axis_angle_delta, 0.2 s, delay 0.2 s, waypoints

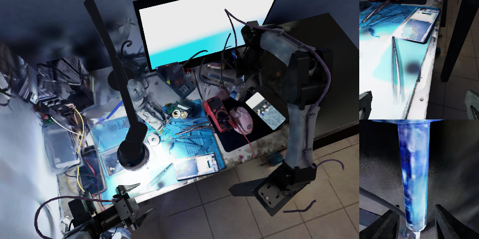R 420 -518 15, 3 0 -100, -44 -90 -1, 33. L 256 113 43, -8 -92 -39, -100 9 -1, 89. Camera 183 14 762, 29 -22 -93, -61 -80 0

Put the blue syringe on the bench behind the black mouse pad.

right position: 0.0 0.0 0.2; rotation: -0.38 -0.59 0.71 0.7; gripper: 3.3
left position: -0.1 -0.1 0.1; rotation: -0.01 0.83 0.56 0.5; gripper: 9.0
